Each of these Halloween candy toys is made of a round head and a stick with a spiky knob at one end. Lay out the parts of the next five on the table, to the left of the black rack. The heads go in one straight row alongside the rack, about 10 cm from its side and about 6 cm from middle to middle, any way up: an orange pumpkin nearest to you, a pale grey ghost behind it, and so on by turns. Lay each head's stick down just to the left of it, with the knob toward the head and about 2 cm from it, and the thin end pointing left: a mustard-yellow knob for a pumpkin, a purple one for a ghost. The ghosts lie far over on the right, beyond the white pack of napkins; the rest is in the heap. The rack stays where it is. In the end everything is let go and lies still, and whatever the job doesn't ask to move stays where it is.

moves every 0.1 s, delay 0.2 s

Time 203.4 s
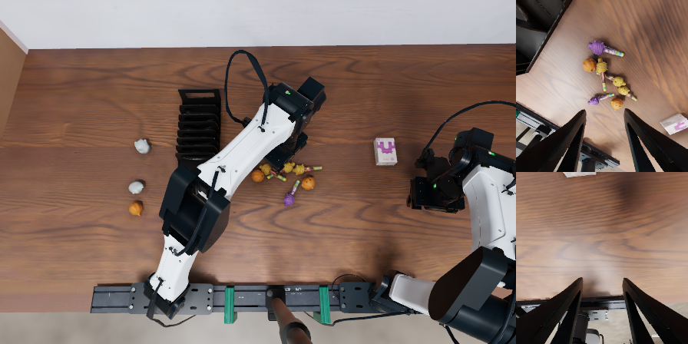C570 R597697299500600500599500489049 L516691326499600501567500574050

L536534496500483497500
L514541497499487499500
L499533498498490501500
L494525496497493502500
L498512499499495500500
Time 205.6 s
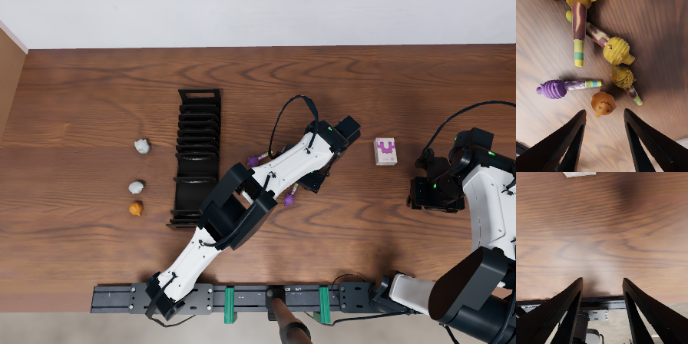C570 R597697299500600500599500489049 L534716321500600501550499587050

L501507499
L502501499
L502500499
L502500499
L502499499501500499495
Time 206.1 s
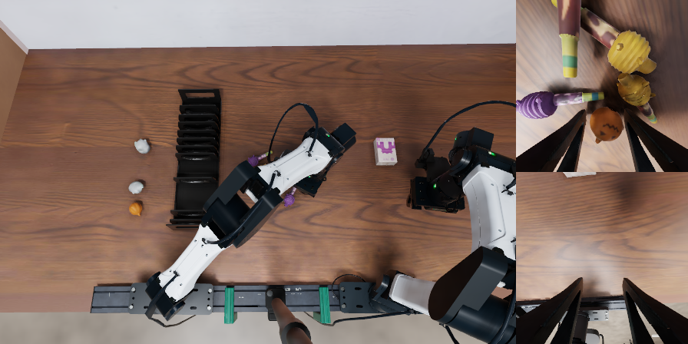C570 R597697299500600500599500489049 L533723321499600500550501587050

L502499499501500499495
L502498499500500499492
L503497500501501499492
L503496500501501499492
L502496501501501499492
L502496501501501499492
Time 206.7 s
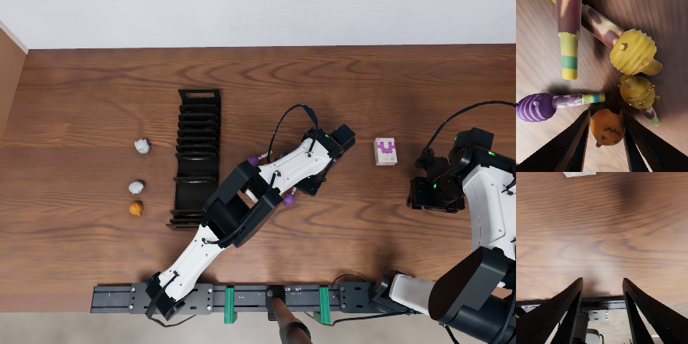C570 R597697299500600500599500489049 L533724320499600500549501587038

L502496501501500499492
L502497501501501500492
L501497501500500500492
L501496501500500499495
L502496501501500499506
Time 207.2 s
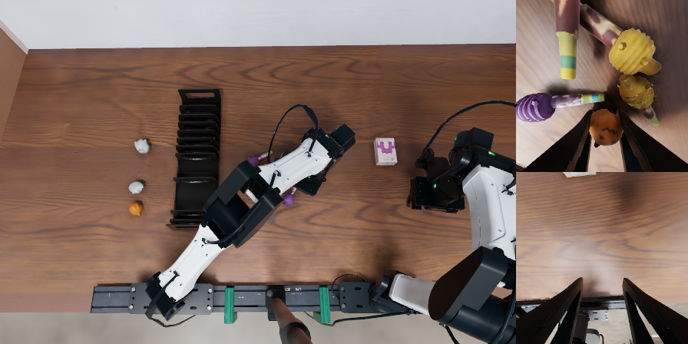C570 R597697299500600500599500489049 L533724321499600500549500587030

L505484503502500498500
L507472506503500497500
L504462510504499496500
L500456513504498495500
L487458506502500498500
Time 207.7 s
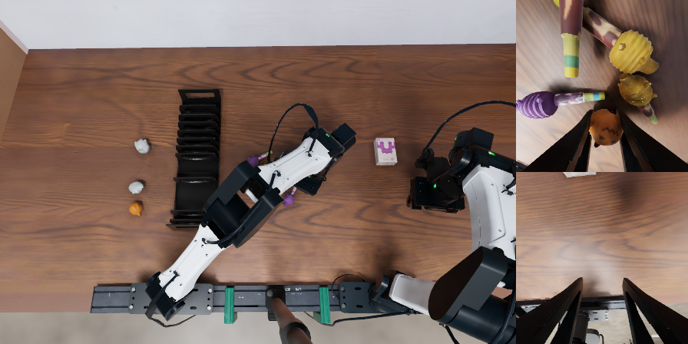C570 R597697299500600500599500489049 L533722321499600500549501587030

L475464503500500500500
L482481503500502500500
L492498501500503500500
L497507498499503501500
L496507497
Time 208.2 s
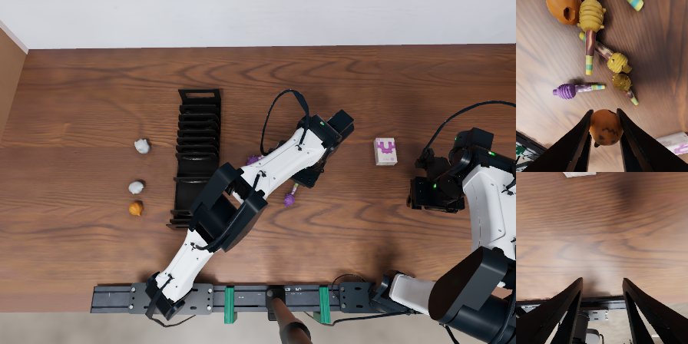C570 R597697299500600500599500489049 L530710322501600501549498587030

L497505498
L497505498
L497505498
L497505498
L498504498
L499503499
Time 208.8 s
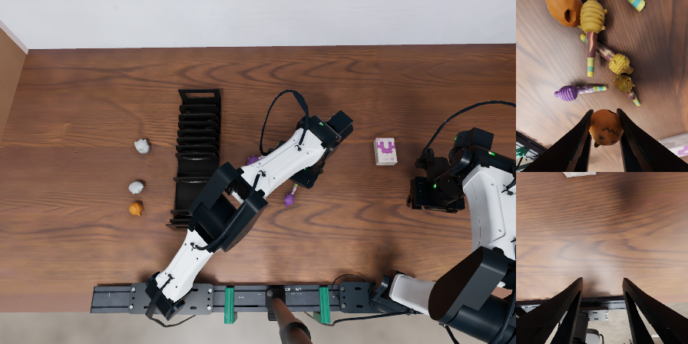C570 R597697299500600500599500489049 L529711321500600501550499586030

L499502500
hold
hold
hold
L486489502
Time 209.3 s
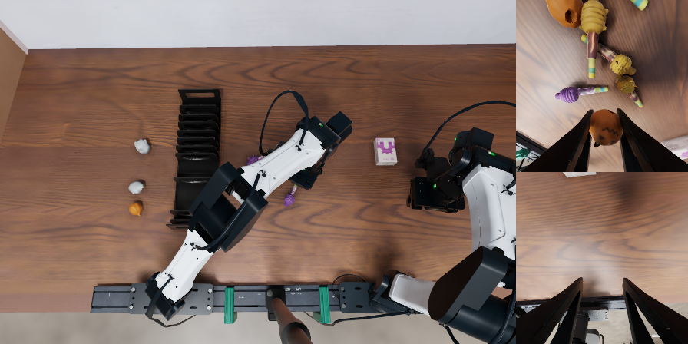C570 R597697299500600500599500489049 L529711321500600500551500586030

L473477503
L449465507501503500500
L433454511503506498500
L423456515504511497500
L422464517505515497500
L417475510502519500500
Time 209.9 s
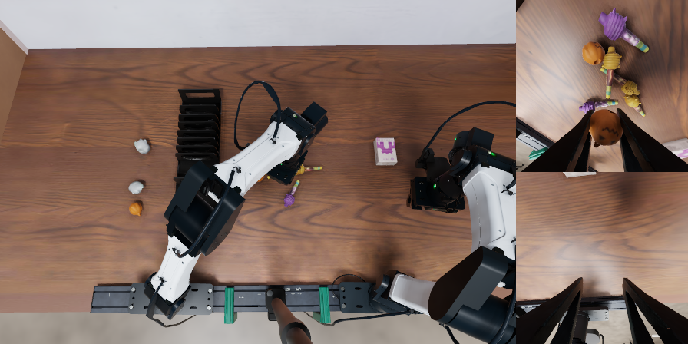C570 R597697299500600500599500489049 L512704323500600499552501585030

L414481503499522502500
L414483504500524501500
L415485505501525501500
L415488510503526501500
L416492513505527501500
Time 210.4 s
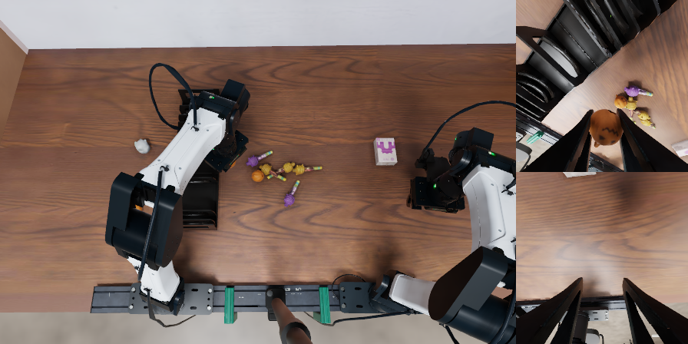C570 R597697299500600500599500489049 L476696327501600500566500576030

L414497517505527502500
L413500521504527503500
L414509519503526503500
L415519519502525503500
L426540510499522502500
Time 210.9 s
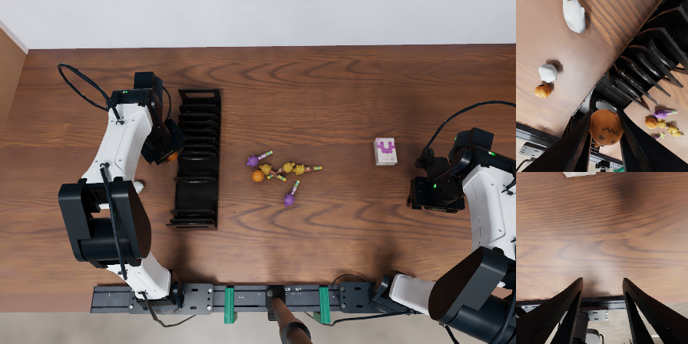C570 R597697299500600500599500489049 L440696332501600503581497558030

L437556503497520501500
L461556499497516501500
L479552494496511500500
L496535496496508500500
L502523499497506500500
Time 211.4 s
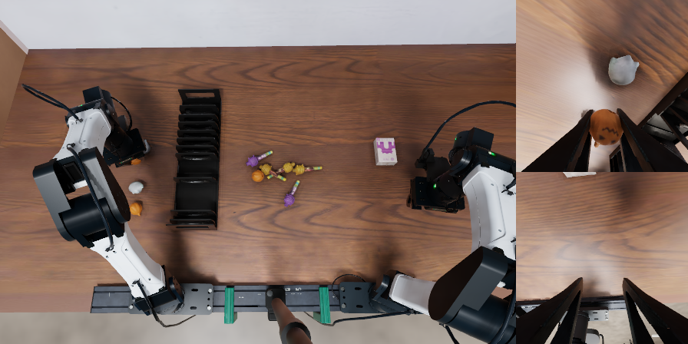C570 R597697299500600500599500489049 L414715336502600503591497541030

L502512500498503501500
L501507500
L499505499
L499505499
L499505499
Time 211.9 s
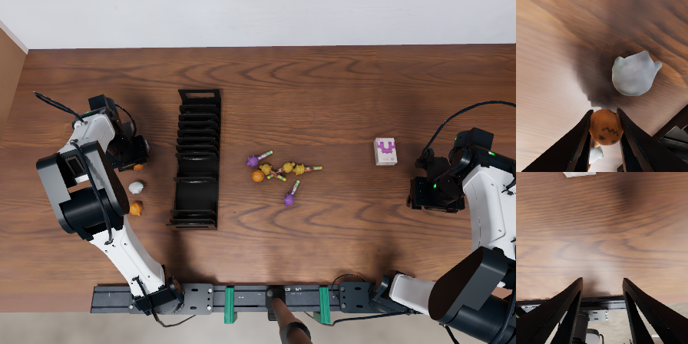C570 R597697299500600500599500489049 L413721335502600502593497536030

L499505499
L499503499
hold
hold
hold
L501500500500500500519
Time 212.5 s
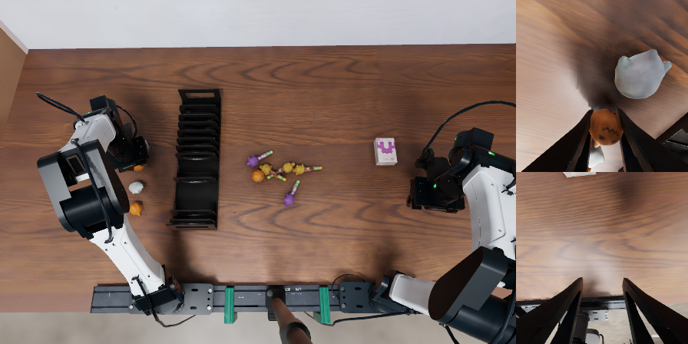C570 R597697299500600500599500489049 L413722335501600500593499536030

L501500500500500500519
L501500500500500500511
hold
hold
hold
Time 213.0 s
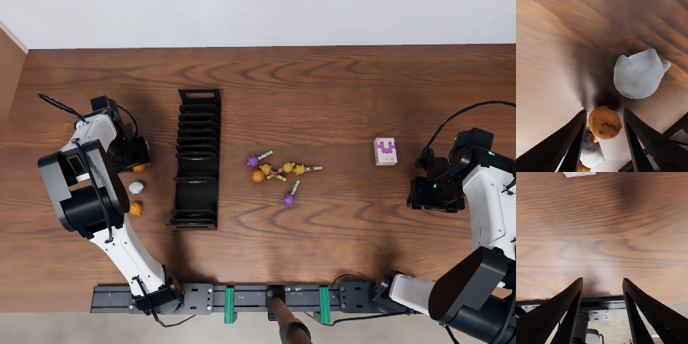C570 R597697299500600500599500489049 L413723335501600500594499535048

L498489505502500500500
L497478510504500501500
L497469510504500501500
L496460511505500501500
L506439511507505502500
L517420511508511502500
L540417514510519503500
L557426516512525503500
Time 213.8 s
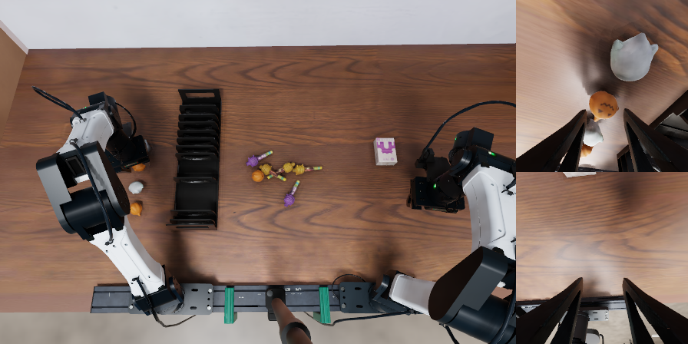C570 R597697299500600500599500489049 L416715332503600495594499533049

L572444510509530501495
L576456506507533500495
L578468506505535500495
L580475505504537499500
L582477505504539499500
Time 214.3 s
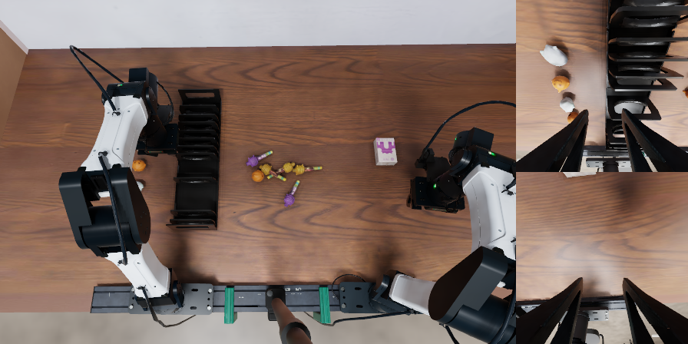C570 R597697299500600500599500489049 L443697334501600498600499495044

L581479505504540498500
L582484505504541498495
L582490503502541498495
L582494501501541499494
L583495502502540498500
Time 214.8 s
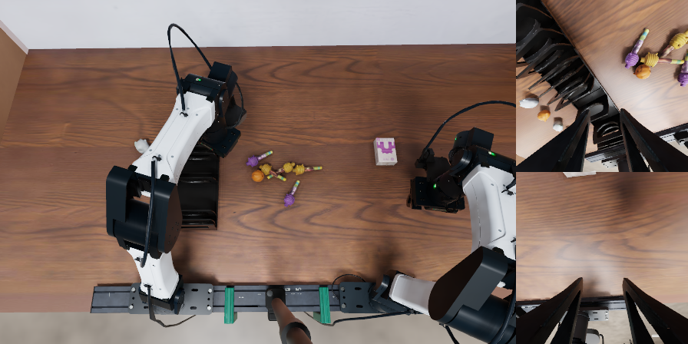C570 R597697299500600500599500489049 L478692334500600500582500443038

L582498502502538498500
L582500502502536498500
L580505502502533498500
L579509502502530497500
L564519505503523496500
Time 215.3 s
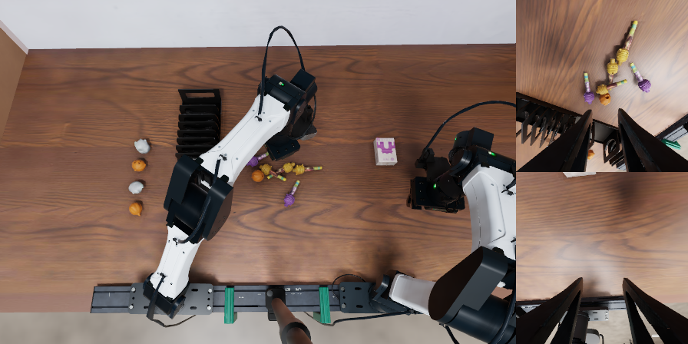C570 R597697299500600500599500489049 L513695333499600499541499409034

L550527509504517495500
L523528504501510498500
L506526503499504499500
L497512500
L496504498
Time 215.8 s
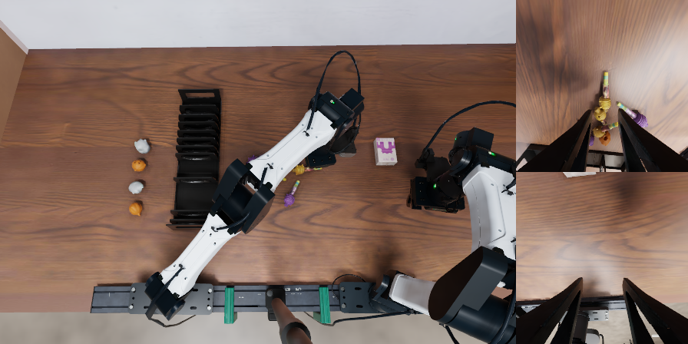C570 R597697299500600500599500489049 L535708332500600500515500401034

L499496501
L500494502
L500494502
L500493502
L500493502
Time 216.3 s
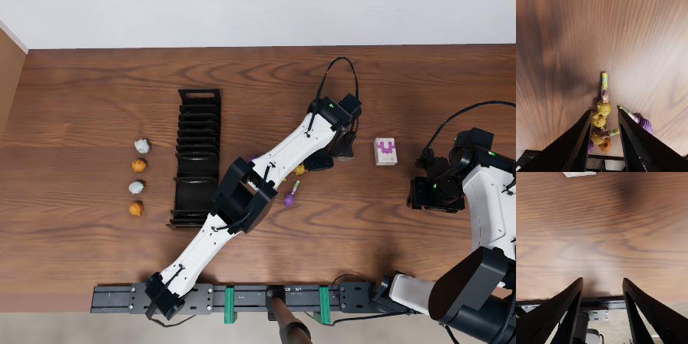C570 R597697299500600500599500489049 L534711332499600499514499401034

L500493502
L500494502
L500494502
L501494502
L501494501
L502494500
L502494501
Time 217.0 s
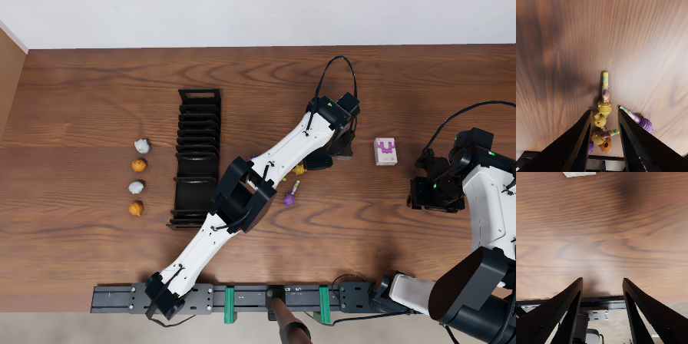C570 R597697299500600500599500489049 L534711332499600498514498401034

L503504501501501499500
L505515501502503499500
L504528500
L500538495499502502500
L498533493498501503500
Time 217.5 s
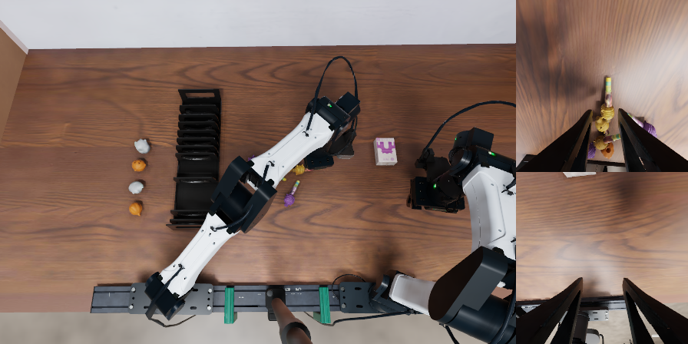C570 R597697299500600500599500489049 L536713334503600500513500401034

L498526493498501503500
L499520494498501503500
L499517493498501503500
L499516494498501503500
L499516493498501503500
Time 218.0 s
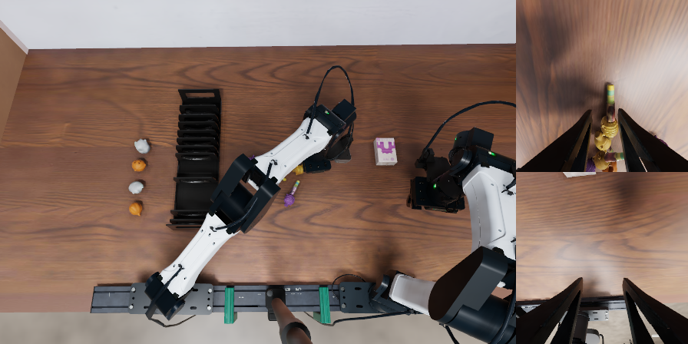C570 R597697299500600500599500489049 L535720334503600501513501401034

L499516493498501503495
L498516493498501503495
L498514494498501503492
L498512496498500503492
L498510497499500502492
L499509498499500502492
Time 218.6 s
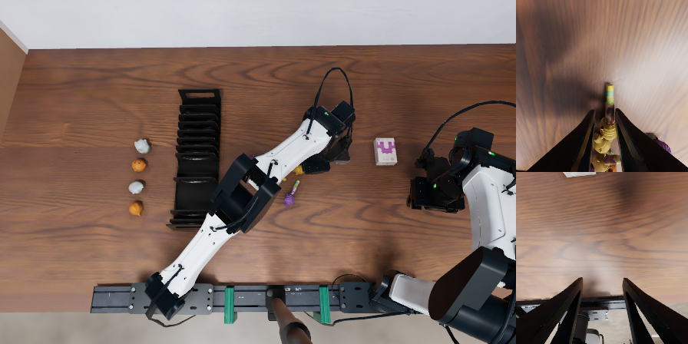C570 R597697299500600500599500489049 L535721333502600500513500401025

L499506498499500502492
L500503499500500501493
L500500501500500500494
L500498501500500500495
L500498501500500500495
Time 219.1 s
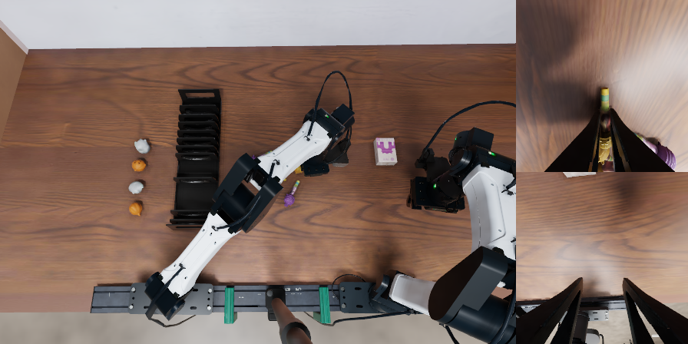C570 R597697299500600500599500489049 L534724332501600499513499401012

L501498502501500500495
L504485504502500498506
L506472506504500497500
L501464508504499497500
L495459510504498497500
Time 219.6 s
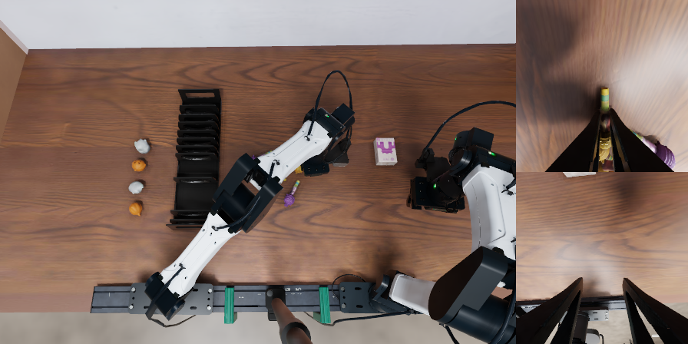C570 R597697299500600500599500489049 L535723332501600499513499401012

L481459505503493497500
L470458501504489496500
L472467497502490497500
L484480498502493498500
L494491499501496499500
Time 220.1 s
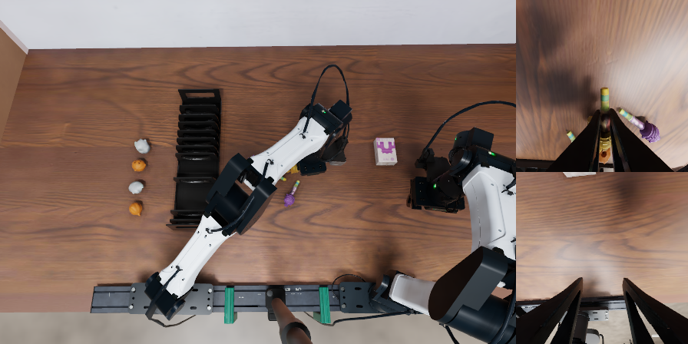C570 R597697299500600500599500489049 L529716330499600497516497401012

L496494498501497500500
L498491500501497499500
L497491500501497499500
L498491500
L498491500
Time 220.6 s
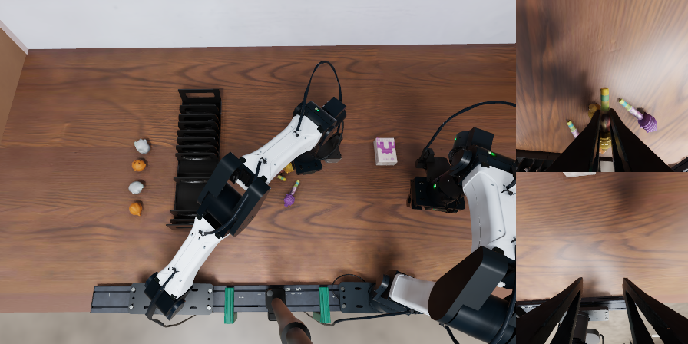C570 R597697299500600500599500489049 L527714330500600498519498402012

L498491500
L498491500
L499491501
L500492502
L500496502
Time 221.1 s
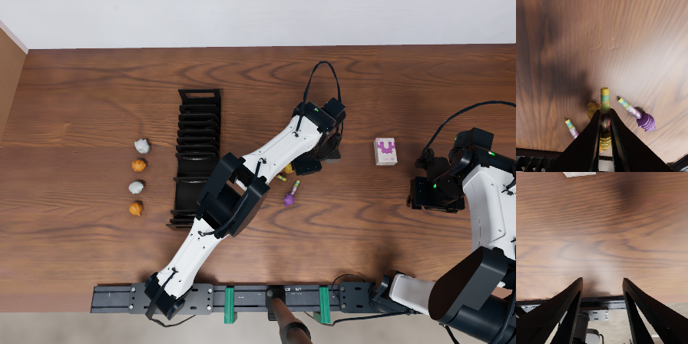C570 R597697299500600500599500489049 L527714330500600498521498402012

hold
hold
hold
L487489502501495499500
L476477503503491498500
L452469499503479497500
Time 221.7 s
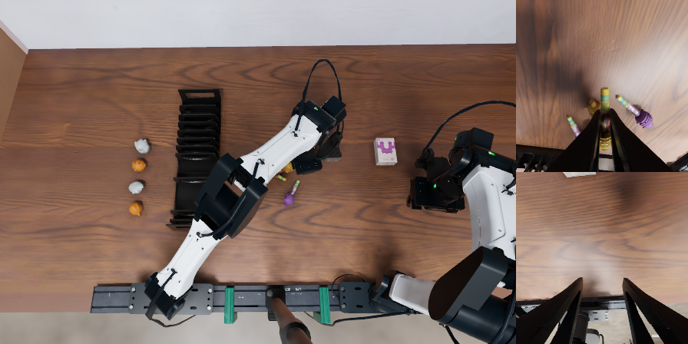C570 R597697299500600500599500489049 L526712330500600498522498402012

L436467494503469497500
L422475487500458498500
L420483484499451498500
L422492483498446499500
L426495483498444499500
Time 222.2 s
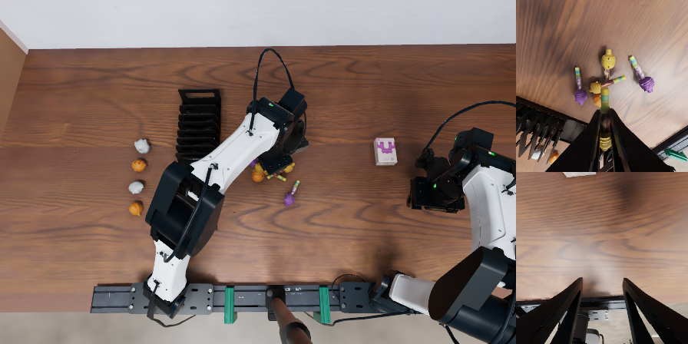C570 R597697299500600500599500489049 L503700326503600502553500416012

L431497485499443499500
L433498485499443498500
L434500486499443498500
L434502486499443498500
L435504486499444498500
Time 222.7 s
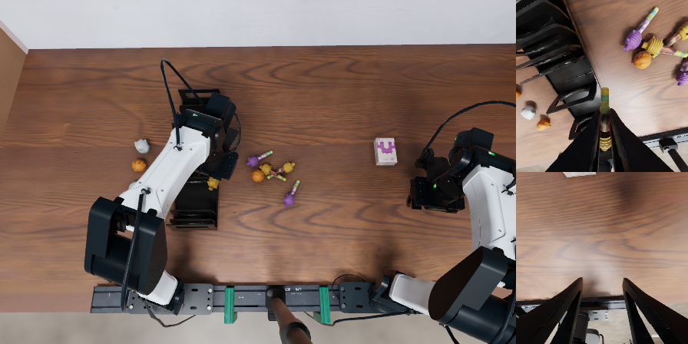C570 R597697299500600500599500489049 L471696319502600503597499474012

L435505485499444498500
L434506485499444498500
L433507485499445498500
L431514483497445498500
L429520482495446498500
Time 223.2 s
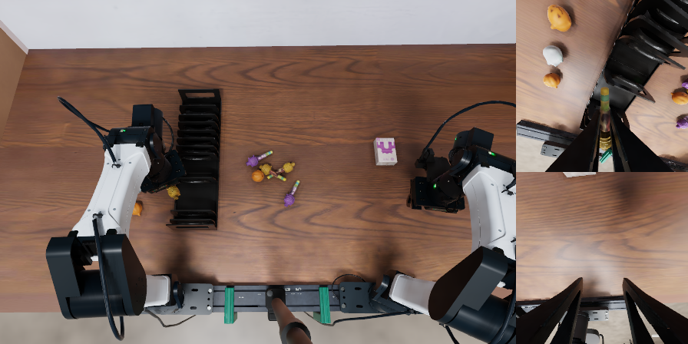C570 R597697299500600500599500489049 L442696313501600505587497549012

L422521486498447498500
L415522491500448499500
L423539485497453498500
L433553480495458497500
L456557484495472497500
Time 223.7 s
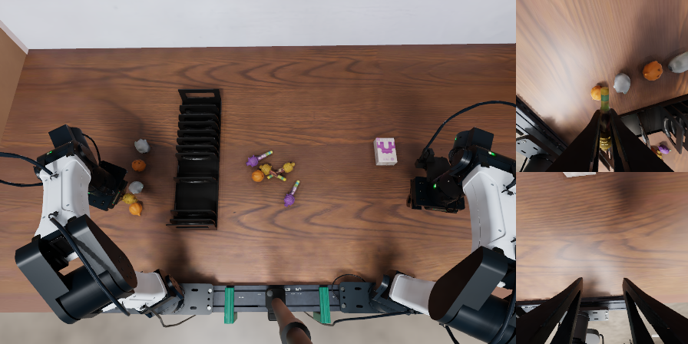C570 R597697299500600500599500489049 L409702307499600506530495595012

L476554488495484497500
L496542494495494497500
L505533496495499496500
L506522496496500497500
L505516497496501497500
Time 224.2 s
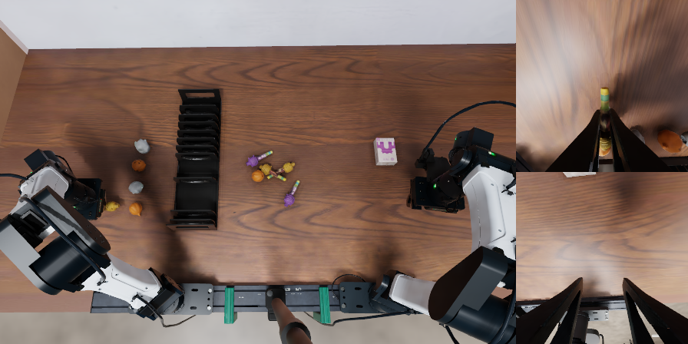C570 R597697299500600500599500489049 L393718304498600505500495600012

L505514497496501497500
L505513497496501497500
L505513497496501498500
L505513497496501498500
L503510497497500498500
L502506498
